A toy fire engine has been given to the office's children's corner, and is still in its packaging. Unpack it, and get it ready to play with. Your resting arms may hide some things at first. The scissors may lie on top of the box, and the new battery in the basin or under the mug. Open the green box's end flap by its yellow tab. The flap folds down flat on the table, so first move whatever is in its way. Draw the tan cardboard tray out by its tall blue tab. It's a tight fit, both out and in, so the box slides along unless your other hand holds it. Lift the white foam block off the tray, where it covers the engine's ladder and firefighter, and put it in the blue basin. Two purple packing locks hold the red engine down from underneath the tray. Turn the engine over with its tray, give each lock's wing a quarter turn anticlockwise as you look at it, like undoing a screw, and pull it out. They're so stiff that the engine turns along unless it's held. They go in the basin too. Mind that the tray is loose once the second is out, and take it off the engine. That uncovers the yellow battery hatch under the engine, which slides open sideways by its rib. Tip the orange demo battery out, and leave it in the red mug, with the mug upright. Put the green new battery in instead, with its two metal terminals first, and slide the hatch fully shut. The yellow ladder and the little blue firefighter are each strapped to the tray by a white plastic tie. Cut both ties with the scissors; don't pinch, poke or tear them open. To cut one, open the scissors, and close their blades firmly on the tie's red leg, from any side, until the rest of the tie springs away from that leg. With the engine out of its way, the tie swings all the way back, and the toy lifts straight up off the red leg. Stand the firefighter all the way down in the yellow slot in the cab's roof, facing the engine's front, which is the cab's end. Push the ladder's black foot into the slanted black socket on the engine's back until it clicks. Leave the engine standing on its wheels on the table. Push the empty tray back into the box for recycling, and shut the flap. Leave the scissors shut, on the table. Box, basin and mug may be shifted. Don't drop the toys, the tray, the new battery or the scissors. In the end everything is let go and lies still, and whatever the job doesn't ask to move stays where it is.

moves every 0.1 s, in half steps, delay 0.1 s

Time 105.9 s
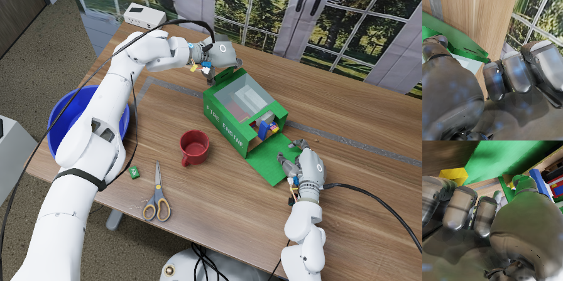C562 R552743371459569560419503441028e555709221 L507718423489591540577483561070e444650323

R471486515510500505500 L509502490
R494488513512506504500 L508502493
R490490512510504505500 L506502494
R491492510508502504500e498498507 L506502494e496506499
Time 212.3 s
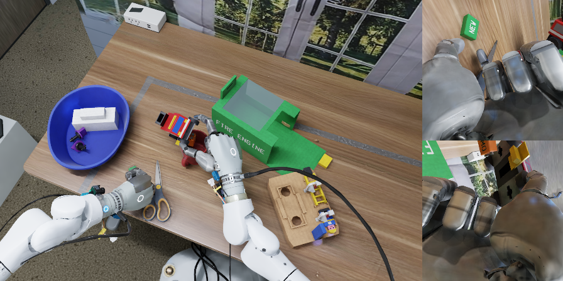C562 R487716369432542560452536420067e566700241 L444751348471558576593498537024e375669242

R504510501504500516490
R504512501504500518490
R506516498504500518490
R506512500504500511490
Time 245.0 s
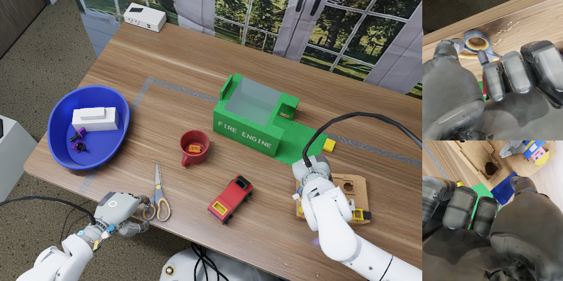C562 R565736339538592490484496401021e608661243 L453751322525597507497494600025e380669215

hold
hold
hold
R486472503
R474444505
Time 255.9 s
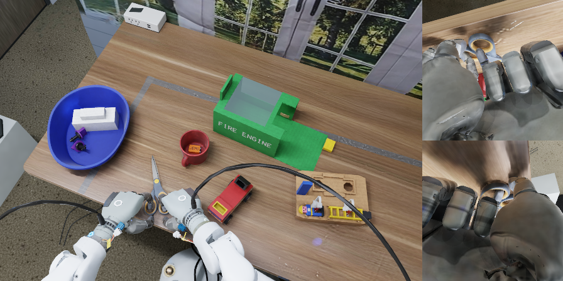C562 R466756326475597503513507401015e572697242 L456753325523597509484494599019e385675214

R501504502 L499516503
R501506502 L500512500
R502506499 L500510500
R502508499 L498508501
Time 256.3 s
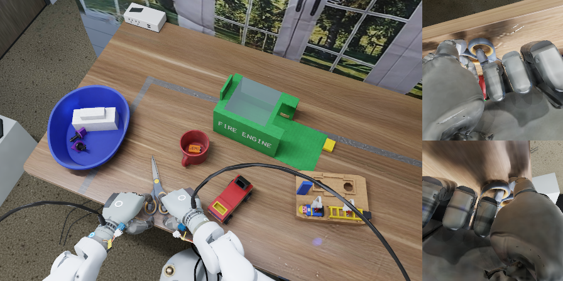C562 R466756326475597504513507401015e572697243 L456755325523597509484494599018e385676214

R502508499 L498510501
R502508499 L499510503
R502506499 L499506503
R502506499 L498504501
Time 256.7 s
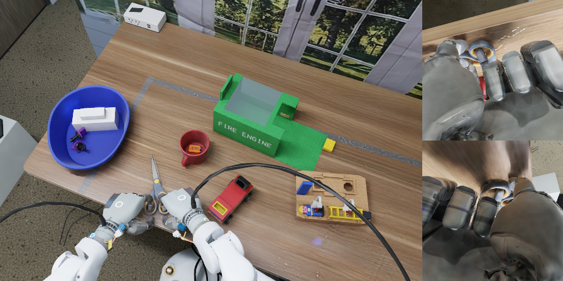C562 R466756326475597504513507401015e572697243 L456756325523597509484494599018e385676214

R504508499
R504508499
R502506499 L498504501
R504506499 L498504501
R504508499
R502508499
R502506499
R504508499
R504508499
R504506499
R504506499
R504506499 L498502501
R504504499 L497502499
R504504499 L495504498
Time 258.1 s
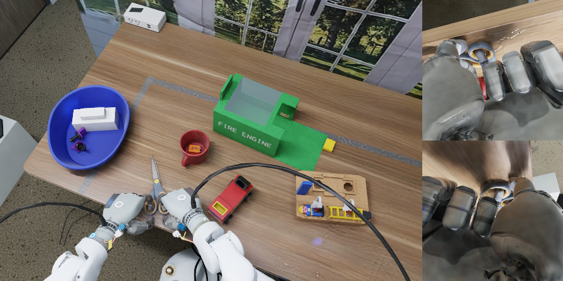C562 R466756326475597504513507401015e572697243 L455756325523597510484494599018e386677214

R504502499 L495504498
R504504499 L495504498
R502504499 L495504498
R502506499500500500495 L495504498500498500494
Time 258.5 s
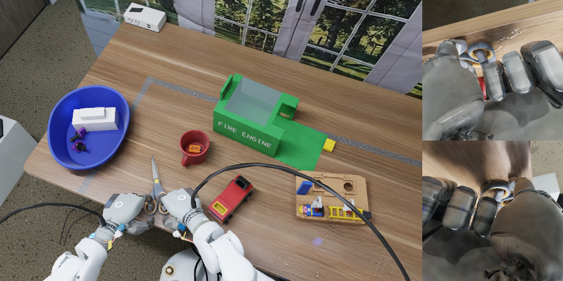C562 R466756326475597504513507401015e572697243 L456756325523597510485493599018e386677214

R502506499500500500495 L495506498500498500494
R504508499499500498495 L497506499
R504508499 L499506498
R504506501500500500493 L499506498498500501490
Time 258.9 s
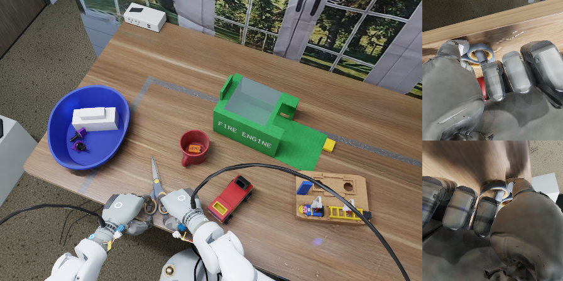C562 R466756326475597504513507401006e572697242 L455757325524597511484493598012e386677214

R504506501500502500495 L499506498498500501490
R504506501 L496506499
R504506501 L496504499
R504506501 L496504499
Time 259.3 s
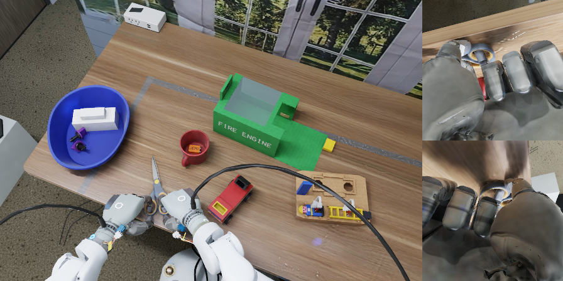C562 R466756326475597504513507401006e572697242 L456757325524597510484493599008e386677214

R504506501 L496504499
R504506501 L496504499
R504506501 L496506499
R504506501 L496504499
R504506501 L496504499
R504506501 L496504499
R504506501 L496504499
R504506501 L496504499
R504506501 L496504499
R504506501 L496504499
R504506501 L496504499
R504506501 L497504499
R504506501 L498504501
R510488499 L499486498501506502496
R517470494 L501468496499514503496
R519456493500502500497 L503454497500516500496
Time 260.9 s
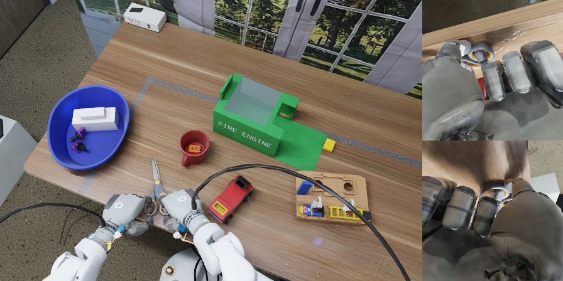C562 R467755324475597502513506401006e573697242 L455756323523597507489496599007e384675215

R517448500 L504446505504516499496
R509468501 L504464505504510501496
R501484504 L502480506504504501496
R501494502 L501490504
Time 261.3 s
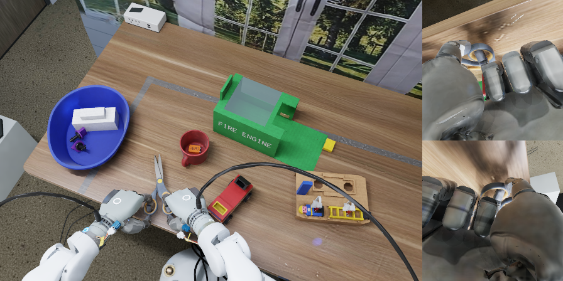C562 R469749324475597503512506401006e576695242 L456750324524597506496495600007e381671216

R501494502 L503490503
R501496502 L504492505
R501496502 L504492505
R501496502 L504492505
R499496503 L503492503
R499496503 L503492503
R501496502 L503492503
R501496502 L503492503
R499496503 L503492503
R499496503 L503492503
L503494503
L503496503
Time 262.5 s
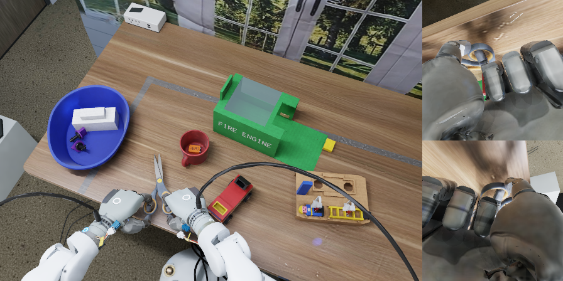C562 R469749324475597504512507401006e577695241 L456749324524597507496494600007e380670216

L503496501
L503496501
L503496501
L503496501
L503496501
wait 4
R509478484498502501497 L508476487500504500496
R519454470498504501497 L516452473500508500496
R523440464 L518440468501510502496
R523440462501504502497 L516440467501512502496
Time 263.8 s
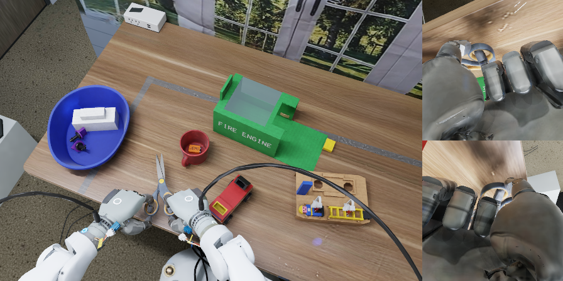C562 R473741320475597504510506401006e580694240 L458742320524597506500494600007e379667214

R529448462 L524446466501512502496
R536454459501504502497 L530452466501512502496
R548470462500508500497 L544468467500514500496
R557484463498508501497 L552482468500514500496
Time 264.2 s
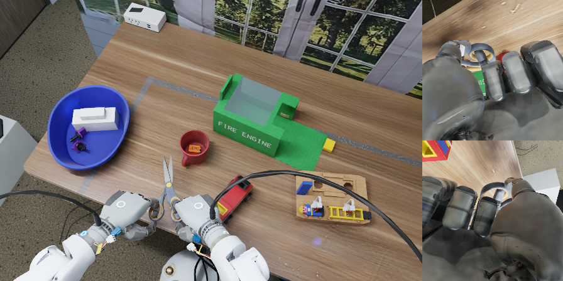C562 R480731313474596506506508400006e587692234 L465732314524597505509493599007e377662213

R563498463498508501497 L559496470498514501496
R566500466500510500497 L563498473500514500496
R565500468500510500497 L566498476500514500496
R565502468498510501497 L566500476499514498496
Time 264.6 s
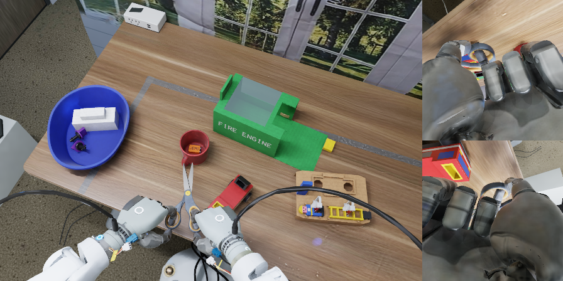C562 R493731306475596507500507400006e596688224 L476732308523597502519494598007e377664217

R566500470500510500497 L566498476499516498496
R565500468500510500497 L566498476499516498496
R565500468500508500497 L567498478500514500496
R566500470500508500497 L568498476500514500496
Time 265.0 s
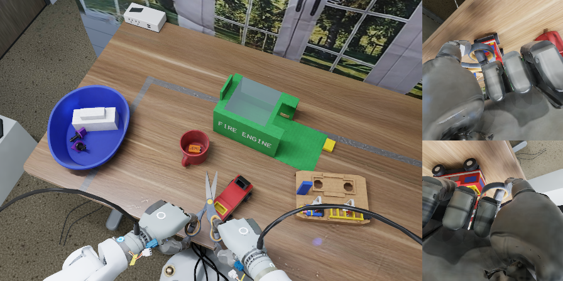C562 R506731300475596508494507400006e604680212 L489732303523597499529494596007e378670224

R566500470500510500497 L568496478501514497496
R566500470500510500497 L568498478501514497496
R566500470500508500497 L568498476499514498496
R566500470500508500497 L568498478499514498497
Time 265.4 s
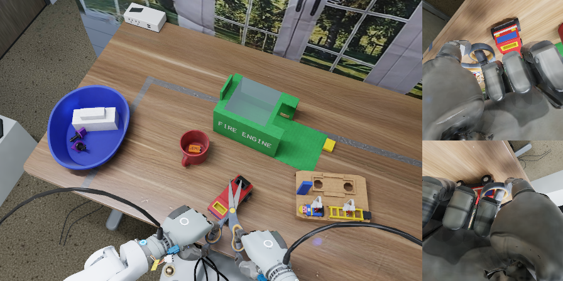C562 R519731294475596509488506401006e611666201 L501732299523597497538494592007e381677231

R563500473499506498497 L565498479499512498497
R561502474499506498497 L563500480499510498497
R546506479501506497497 L562500478500510500497
R527510486 L540500486500506500497
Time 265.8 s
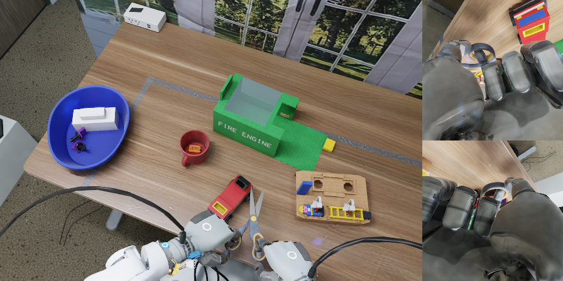C562 R530731289477597511483507402006e614654193 L513732295522597495545494589007e387685236

R523502487e482484443 L519498493
R543502478499502503497e475458424 L529502492499504498497
R565502468e458464383 L550502484499508498497
R581500460498506501497e438482346 L562500478501510497497
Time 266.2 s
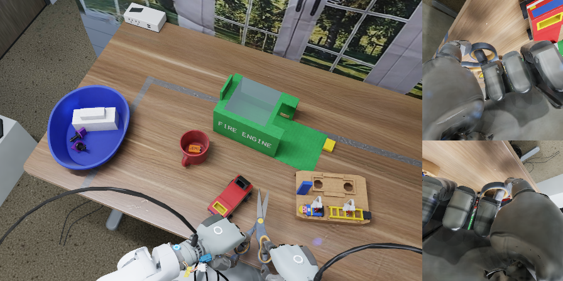C562 R533732288477596512482508402006e611653185 L519733293522597494547495588006e392691238

R598496452496508501497e425488325 L567496474501510497497
R617498441496508499497e416480320 L570498469499512498497
R633502433496510495497e419466334 L569500467499512498497
R636508430495510493497e427456362 L567506467499512498497
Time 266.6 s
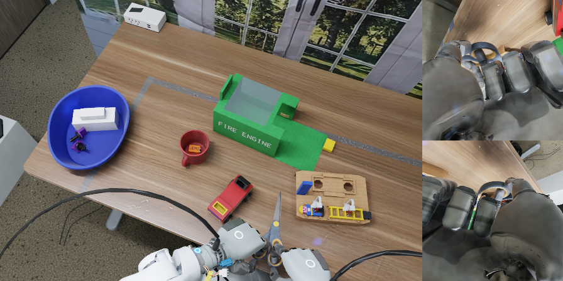C562 R542730284474595514480509402006e603654168 L531731288523597494552493585006e402698240

R618512438495510493497e445458407 L562510471498510501498
R589512457496508495497 L559510481501508502498
R574508469497508497497 L559506487503508501498
R572510470497508499497 L559508487501508502498
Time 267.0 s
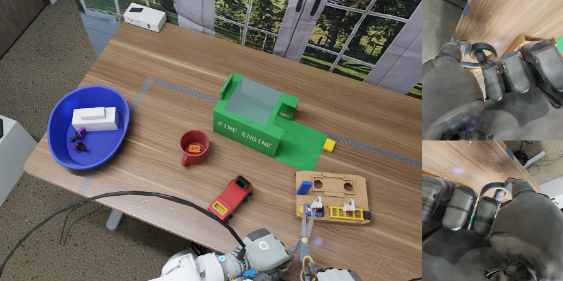C562 R559731275476596513476507403005e594648152 L543732282523597491559494581005e412704242

R572516476499506498497 L559514492501508502498
R570522481 L556520497502506499498
R547518488 L535516502
R538522495 L526520508
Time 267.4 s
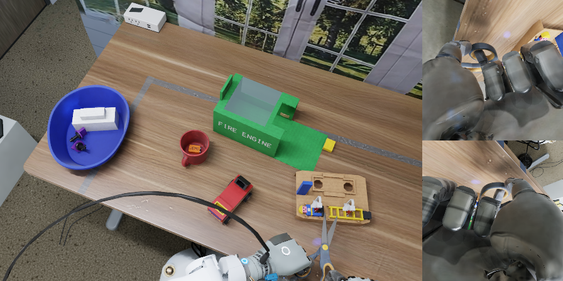C562 R570734271477596514474508404005e592647150 L554734280523597490562494578005e421707244

R540528500 L528524513501502502498
R541528502 L529526515e526506525
R528518501 L517516511
R523516500 L512514510
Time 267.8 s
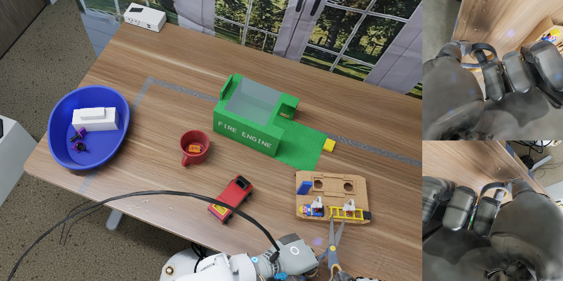C562 R575737272477596514474507404005e594648152 L558738281522597490563494577005e425708247

R523518500 L515516512
R523518500 L515516512
R522516501 L510514511
R521516499 L510512511
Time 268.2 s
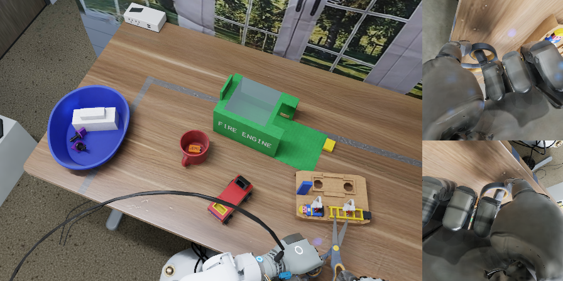C562 R578739273477596514474507404005e595648154 L561740281522597489563494577005e427709248

R521516499 L510512511
R521516499 L510514511
R516512498 L508510510
R512508498 L503506508
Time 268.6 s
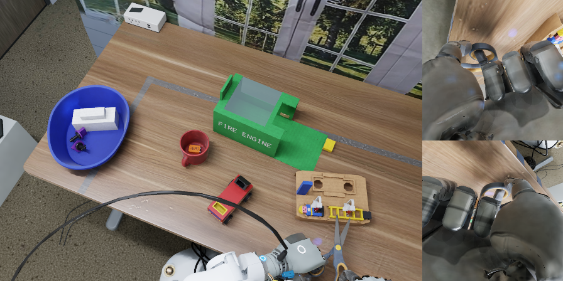C562 R580741273477596514474508404005e596649155 L563742282522597489563494577005e429709248

R509506497 L501504508
R509506497 L499504509
R508504497 L499502509
R508504497 L499502509
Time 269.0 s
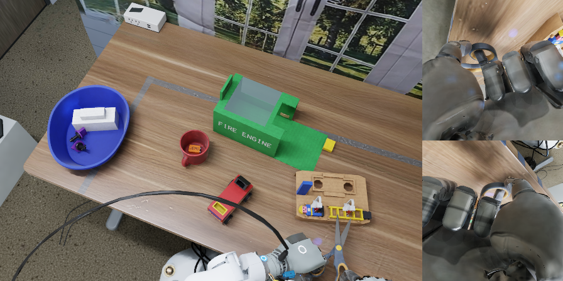C562 R580741273477596514474508404005e596649155 L563742282522597490563494577006e429709248

R508504499 L499502509
R508504499 L499502509
R508504497 L499502509
R508504497 L500502506
R506504498 L499504504
R506504498 L499502504
R506504498 L498502505
R505504496 L498502505
R505504496 L499502504
R506504498 L499502504
R505504496 L498502505
R505504496 L499502504
R503504497 L499502504
R503504497 L499502504
R503504497 L499502504
R503504497 L499502504
R503504497 L499502503
R503502497
R503502497
R503502497
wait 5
R508502512498498501497 L506500517501502502498
R515502529 L512500534499504503498
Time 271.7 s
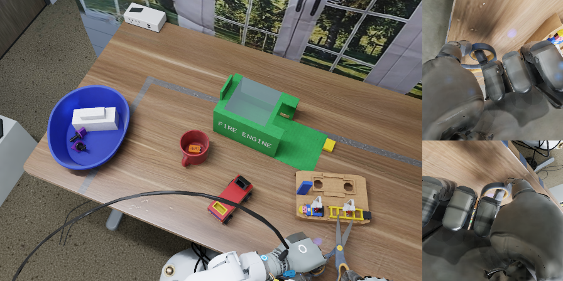C562 R581742273477596513473506404005e598649157 L563743283521597490564494577006e430709250

R519498540499500503497 L516496545501506502498
R519498540 L518496545
R517498536 L517496541501504502498
R515500531501500502497 L515498535499504503498
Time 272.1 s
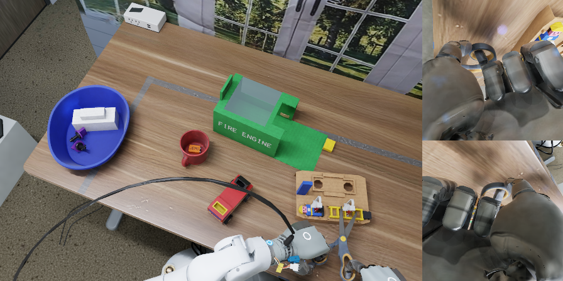C562 R585742281475596512473505404005e601650162 L567743291520597489566495575006e434709256

R511500524e506518517 L512498528
R498500513500506500497e491524493 L510498509500494500498
R486498507500514500497 L509498495500488500498
R478498504499516503497 L508498482498484501498
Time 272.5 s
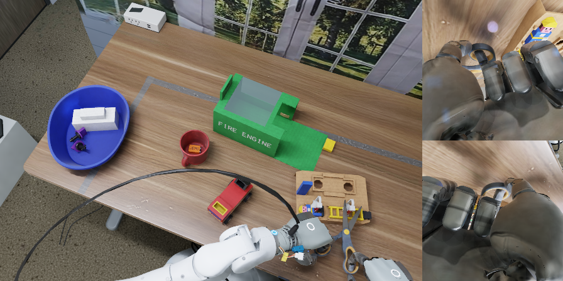C562 R587742284476596514468505405005e601652163 L569743295519598490563496578006e437709257

R476498504501514502497 L509498478497484499498
R480498503501510502497 L506498481497490499498
R482498502501508502497 L507498483497494499498
R484496504501508502497 L508496487499494498498
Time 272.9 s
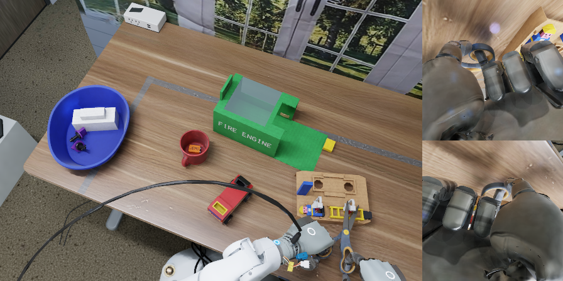C562 R584742284477596515460505409005e599654160 L569743293519598491556496583006e440710251

R482496504501508502497 L509496484499492498498
R482496504501508502497 L509498484497492499498
R486498503 L507498485
R488496502 L506498487
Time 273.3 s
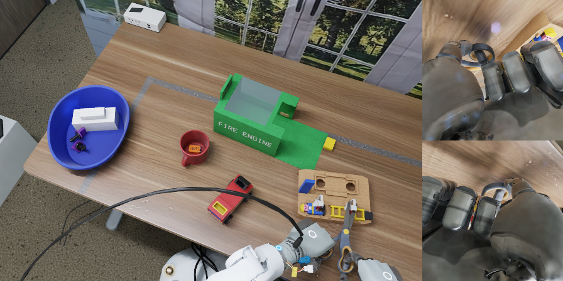C562 R583742285478596516455505411005e598655159 L570743292520598492551496586006e441710249

R488496502 L506496487
R488496502 L506496487
R488496502 L505496490
R488496502 L505496490
R488496502 L506496487
R490496501 L506496487
R492498501 L507496489
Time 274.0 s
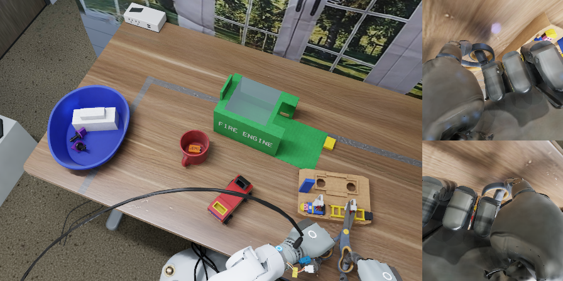C562 R583742285478596517454505411005e598655159 L570743292520598492550497586006e441710248

R492498501 L507496489
R492498501 L506496487
R492498501 L506496487
R492498501 L507496489
R492498503 L506496487
R492498503 L506496487
R494498500 L506496487
R496498499 L506496487
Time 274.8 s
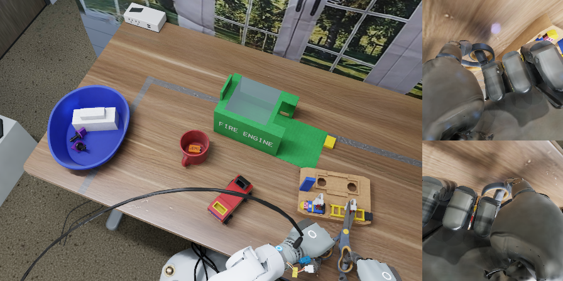C562 R583742285478596517454505411005e598655159 L570743292520598492550497586006e441710248

R496498501 L506496487
R496498501 L507496489
R496498501 L507496489
R496498501 L507496489
R496498501 L507496489
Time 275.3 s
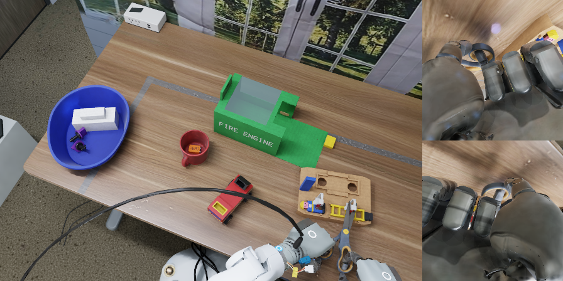C562 R583742285478596517455505411005e598655159 L570743292520598492550497586006e441710248

R496498501 L507496489
L505496490
L505498490
L505498490
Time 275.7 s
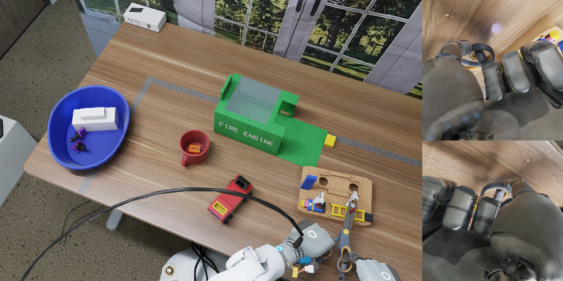C562 R582742285477596517455505411005e598655159 L570743292520598492550497586006e441710248

L503498490
L504498492
L504496492
L504498492
L505498490
L505498490
L503498490
L503498490
R513498495500486500497 L496498501500516500498
R525498493500472500497 L485500512500530500498
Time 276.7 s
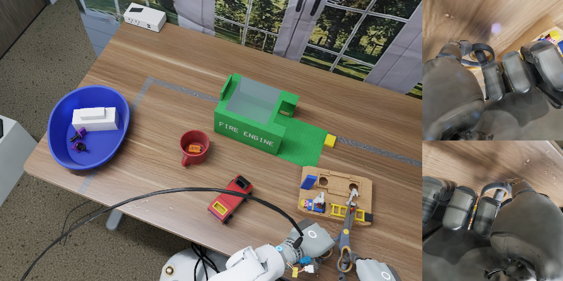C562 R582742284476596515459504409005e599654160 L570743292520597490553497585006e440709251

R531498485501470497497 L476498511502532499498
R532500476501474497497 L471498508504528501498
R517500460499484498497 L472496482504514501498
R505498449 L476494462
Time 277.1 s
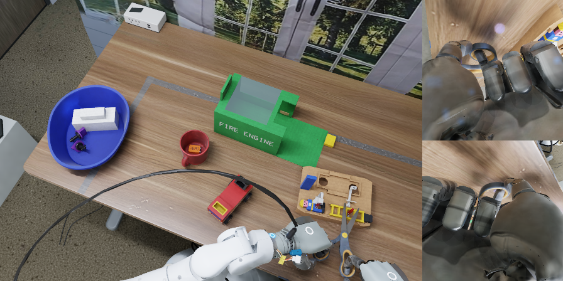C562 R584741280474596512477506403005e600652161 L566742291519597488568496573005e434708257

R483502457e470504458 L465498457500498500499
R466504472 L453502470498496501499
R456504495 L444502492
R451506505 L441502506
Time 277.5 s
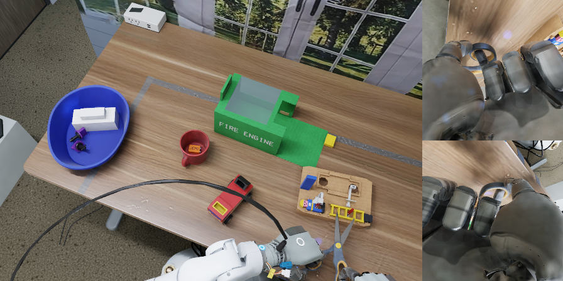C562 R577741274474596511478505403005e597652157 L558742285519597488567496574005e427708253

R472504506 L462502507
R479504506 L467500508
R473506508500504500498 L463502509500498500499
R470506506 L460502508
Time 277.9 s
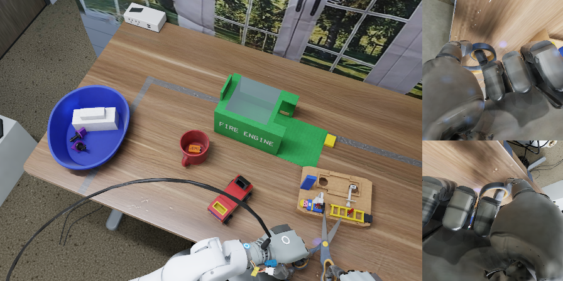C562 R569741276474596511477505403005e596653156 L551742287519597488566496575005e420706252

R486504503 L476502504
R491504503 L481500505
R491504505 L481500505
R489504504 L479500506
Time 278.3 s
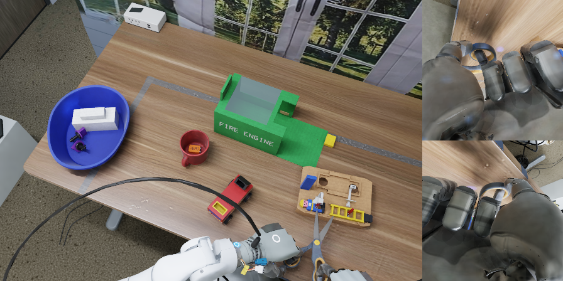C562 R565742277473596511476505403005e596654156 L547743287519597488566496575005e415705252

R492504503 L482500504
R492504503 L482500504501498502499
R493504505 L482500504
R493504505e495510498 L482502504
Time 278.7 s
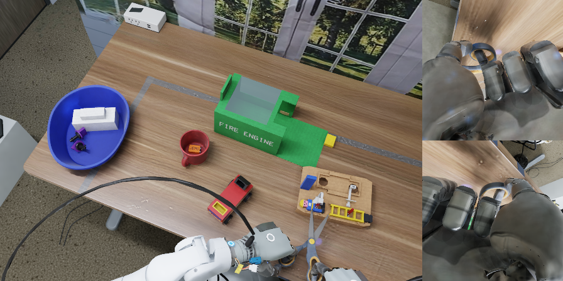C562 R562742278473596511476505403005e596655157 L544742288519597488565497576005e413704251

R499504503e494510496 L488502502
R503504501 L492500501
R506504500 L496500501
R508504499
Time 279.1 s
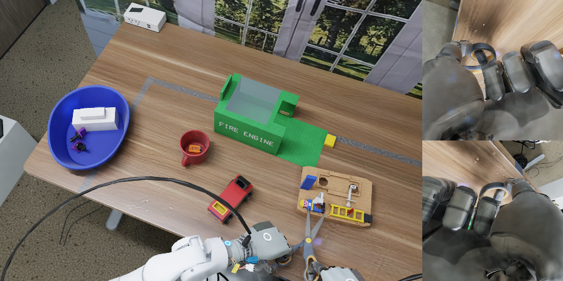C562 R561742278474596511477505403005e596656158 L542743288519597488565497576005e412704251

R508504499
R508502499
R508502499
R508504499
R508504499
R508504499
R506502500
R506502500
R508502499
R508502499
R514504514 L505502515
R520502531 L511504530
R525502540500500500498 L517502541501498502499
R528502541 L517502541
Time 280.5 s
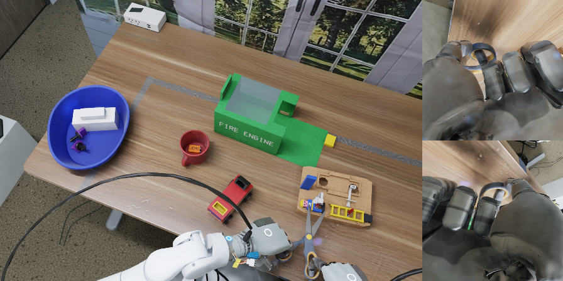C562 R562742282473596511477505403005e598657161 L544743293518598488565497576005e414704254

R527502539498500501498 L516502539499498503499
R525502534 L514502533
R522500526500500500498 L512500528
R509502514500508500498e490520497 L510502509501492502499
